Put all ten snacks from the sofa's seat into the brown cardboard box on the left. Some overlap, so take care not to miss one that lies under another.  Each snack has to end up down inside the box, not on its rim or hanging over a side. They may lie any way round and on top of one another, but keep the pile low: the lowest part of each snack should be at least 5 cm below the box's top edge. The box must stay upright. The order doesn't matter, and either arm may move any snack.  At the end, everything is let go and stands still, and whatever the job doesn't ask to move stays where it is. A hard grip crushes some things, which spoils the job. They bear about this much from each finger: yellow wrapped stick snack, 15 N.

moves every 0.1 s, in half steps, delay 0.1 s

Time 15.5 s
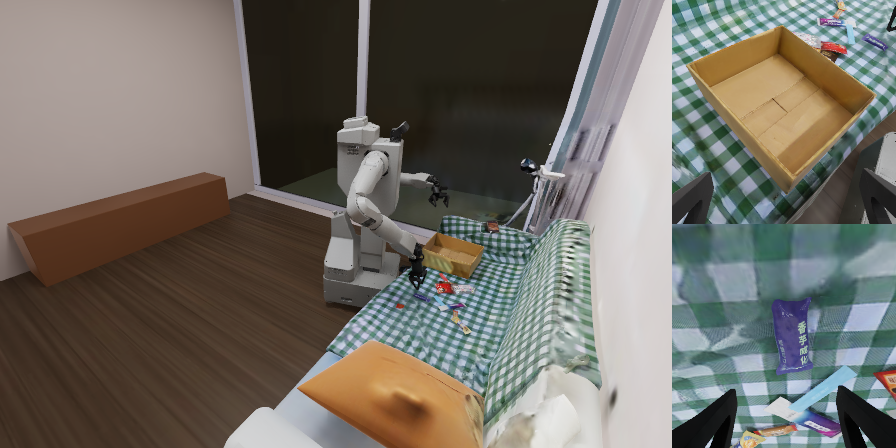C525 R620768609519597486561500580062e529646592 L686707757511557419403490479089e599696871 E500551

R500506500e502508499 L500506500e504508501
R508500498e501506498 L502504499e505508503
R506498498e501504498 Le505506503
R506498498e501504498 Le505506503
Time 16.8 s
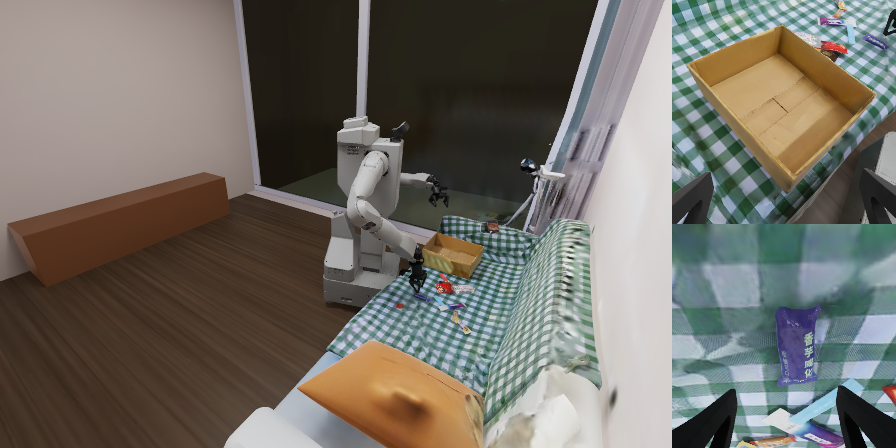C525 R622775608518597486558501582062e529653594 L686707757511558419403490479089e599696871 E500551

R513546502
R510536497
R505526496
R503522497
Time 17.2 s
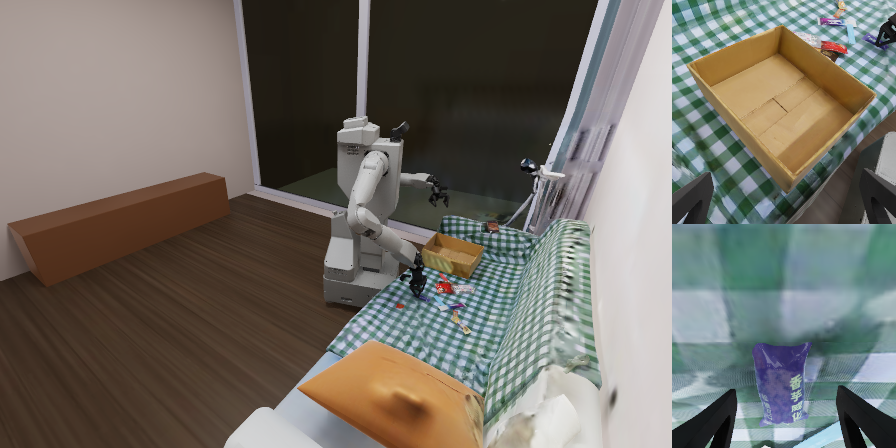C525 R623783609519597487556500583062e530662597 L686707757511558419403490479089e599696871 E500551

R504518499
R505518503
R503516503
R502514501
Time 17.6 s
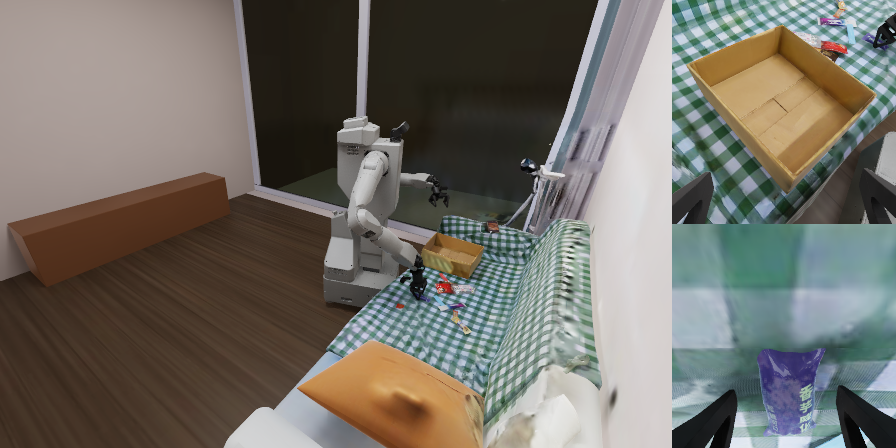C525 R624785608519597487556500583062e530664598 L686707757511558419403490479089e599696871 E500551

R500510500500500500495
R500508500500500500495
R499506502500500500490
R500504500500500500490
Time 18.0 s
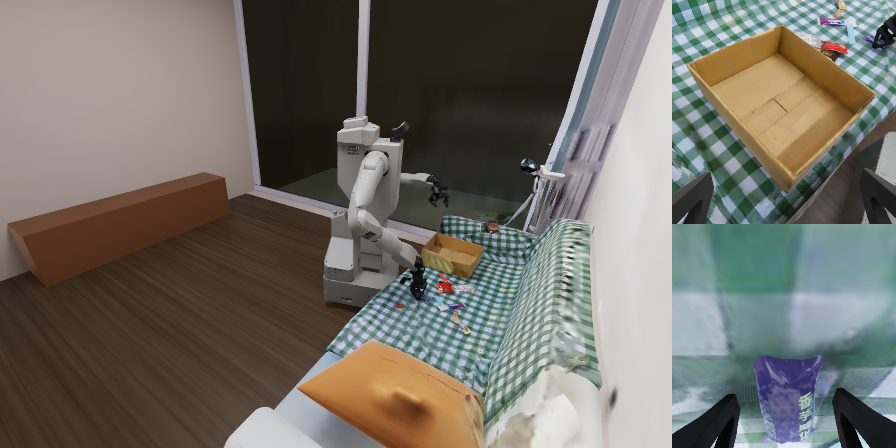C525 R624786608519597487556500583054e531665598 L686707757511558419403490479089e599696871 E500551

R500504500500500500490
R498504501500500500490
R498504501500500500490
R500504500500500500490
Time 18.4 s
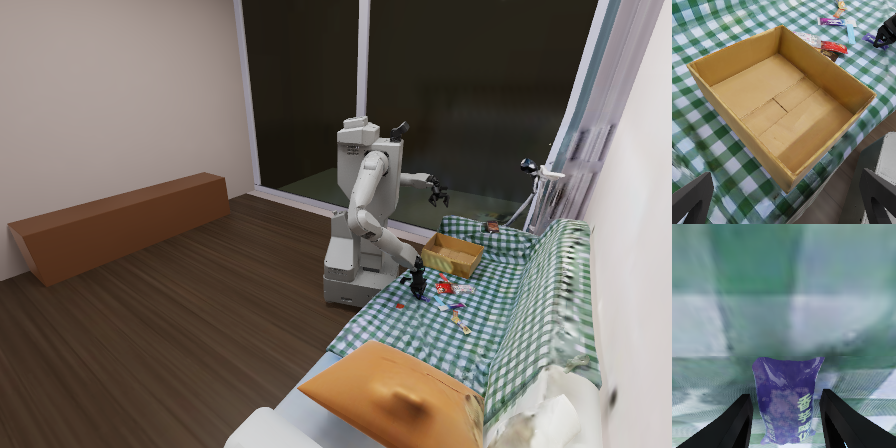C525 R624786608519597487556500583041e531665598 L686707757511558419403490479089e599696871 E500551

R500504500500500500490
R500502500500500500495
R500476500500500500495
R500448500500500500495
